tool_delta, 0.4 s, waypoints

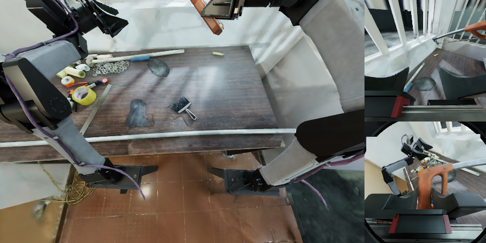R 68 186 392, -92 15 36, 38 50 78, 37. L -248 262 532, 80 -11 59, 59 -3 -81, 87. Camera 571, -1 94 34, 100 1 0

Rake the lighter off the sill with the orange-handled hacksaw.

R426511486492480484463 L500500500501499501500
